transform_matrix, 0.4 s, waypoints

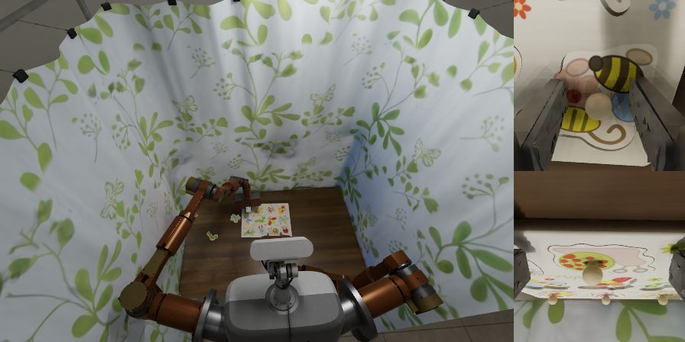R 404 -48 24, 71 -2 -71, 3 100 0, 66. L 577 98 25, -1 1 -100, -8 100 1, 28. Camera -125 61 1298, 62 -2 -78, -6 -100 -2
right matrix: -0.705 0.033 0.708 0.404 0.025 0.999 -0.023 -0.048 -0.708 0.001 -0.706 0.024; gripper: 0.066
left matrix: -0.997 -0.083 -0.011 0.577 -0.083 0.996 0.013 0.098 0.010 0.014 -1.000 0.025; gripper: 0.028

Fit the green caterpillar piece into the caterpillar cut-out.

right matrix: -0.717 0.043 0.696 0.403 0.031 0.999 -0.029 -0.048 -0.696 0.001 -0.718 0.022; gripper: 0.065
left matrix: -0.997 -0.083 -0.011 0.576 -0.083 0.996 0.013 0.099 0.010 0.014 -1.000 0.045; gripper: 0.027
